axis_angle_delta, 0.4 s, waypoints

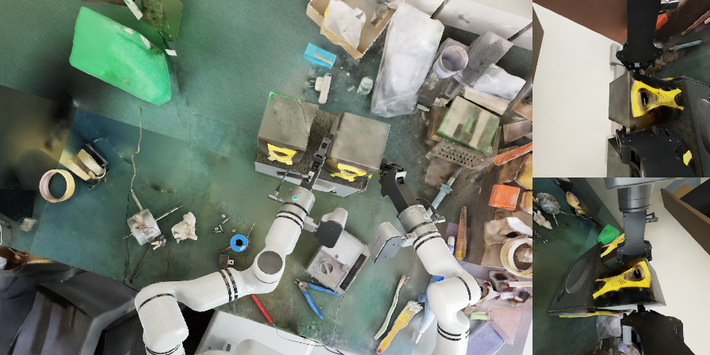R 589 13 389, 58 63 -52, 59 12 80, 0. L 561 140 388, 86 -1 -51, -51 -10 -86, 64. Camera 380 193 1592, 6 3 -100, 45 -90 0

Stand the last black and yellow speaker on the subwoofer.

right position: -0.1 -0.7 0.0; rotation: -0.01 -0.11 0.99 0.7
left position: -0.4 0.4 0.1; rotation: -0.41 0.08 -0.91 1.2
